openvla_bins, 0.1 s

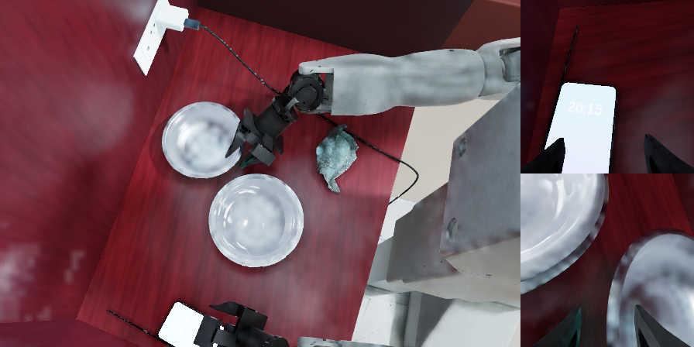R -49 -33 855, -65 62 45, -76 -55 -34, 39. L -89 268 712, -73 -7 68, 36 -89 30, 59. Camera 835, 0 -32 -95

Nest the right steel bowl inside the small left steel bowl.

127 128 127 128 127 129 0 128 128 128 128 128 128 170
